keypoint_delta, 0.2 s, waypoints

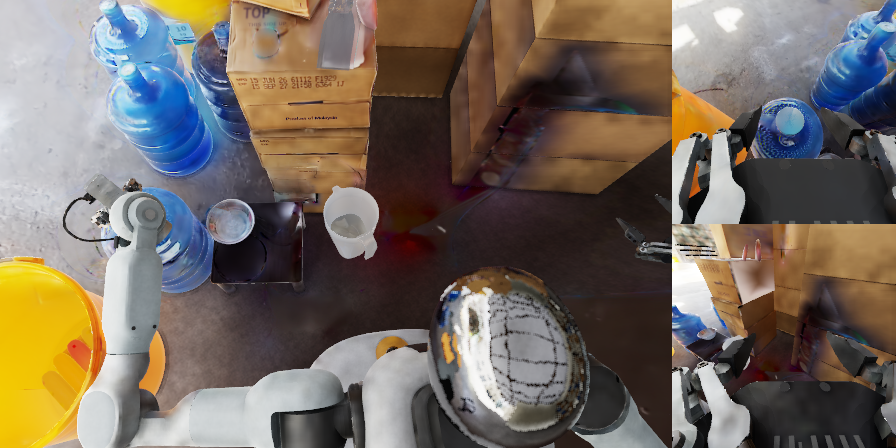R 581 778 329, -47 27 84, 87 -3 49, 92. L -545 974 431, -58 70 42, 59 0 81, 77. Camera 1514, 0 94 35, 100 0 0

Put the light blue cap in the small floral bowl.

L499501499498500498503501505
